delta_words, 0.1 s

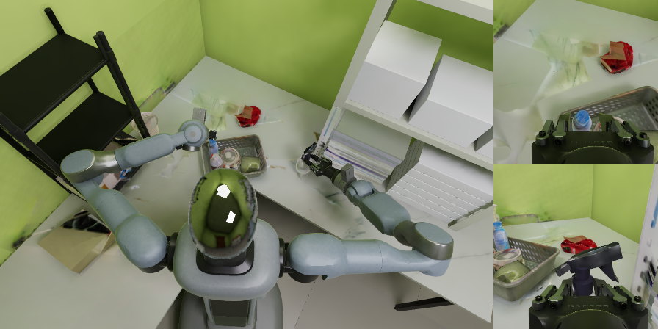R 298 1138 683, -57 36 74, 79 0 61, 31. L -136 1058 743, 8 82 57, 99 0 -14, 43. Camera 1287, 2 87 49, 100 -2 0

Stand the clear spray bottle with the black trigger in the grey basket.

R left 66 up 26 away 17 cw 2 tipleft 1 close 31 L right 0 tipaway 0 open 1
